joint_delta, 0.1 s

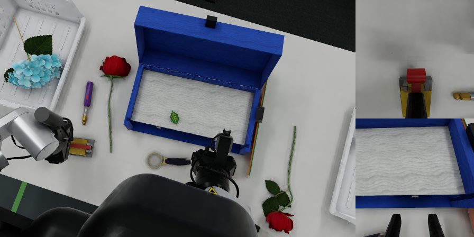R joints -30 -33 67 -108 22 71 -8, 290 -83 87, 66 6 -75, 9 -100 0, 38. L joints -1 53 -19 -105 40 65 -37, 181 353 51, 0 0 -100, 98 17 0, 0. Camera 168 -9 1071, 19 6 -98, 30 -95 0

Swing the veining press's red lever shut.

R500500500500500500500499 L499498499504499497501500
